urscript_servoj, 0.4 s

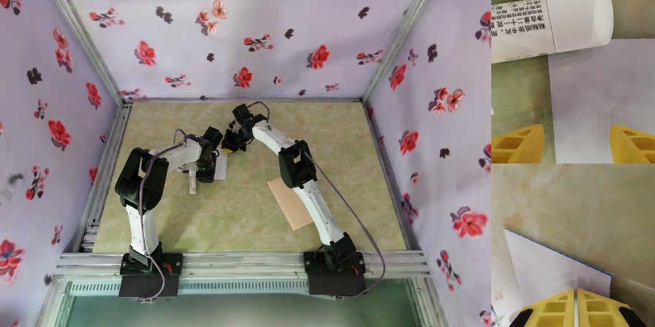R joints 31 155 136 -46 -34 40, 465 80 12, 0 66 -76, -4 -76 -65, 0. L joints -28 111 73 -44 -3 -115, 340 135 29, 15 -1 -99, 99 -4 15, 43. Camera -175 -1 960, 51 -1 -86, -1 -100 0
servoj([0.5414, 2.7129, 2.3700, -0.8107, -0.5970, 0.6974]) # right
rq_move(255) # right
servoj([-0.4822, 1.9414, 1.2740, -0.7622, -0.0593, -2.0158]) # left
rq_move(137) # left

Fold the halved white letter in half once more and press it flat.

servoj([0.5413, 2.7082, 2.3521, -0.7986, -0.5753, 0.7054]) # right
servoj([-0.4803, 1.9781, 1.2530, -0.7274, -0.0500, -2.0063]) # left
rq_move(134) # left
